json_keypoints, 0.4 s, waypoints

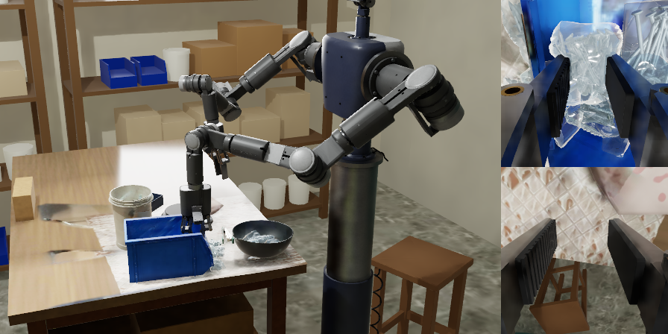R 403 -229 154, -15 -1 -99, 18 -98 -2, 38. L 588 115 68, 0 -3 -100, 99 -13 1, 24. Camera 973 1687 908, -31 -89 -34, -94 33 0
{"right": {"points": [420.9, -228.0, 272.6, 398.0, -200.9, 154.4, 408.7, -257.7, 153.5]}, "left": {"points": [587.5, 118.4, 187.7, 609.5, 112.4, 67.8, 565.8, 118.0, 67.6]}}

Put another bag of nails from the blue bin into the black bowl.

{"right": {"points": [420.8, -227.9, 272.7, 397.9, -200.0, 154.4, 408.9, -258.5, 153.5]}, "left": {"points": [586.7, 119.9, 202.5, 605.2, 114.6, 82.5, 567.3, 119.5, 82.5]}}
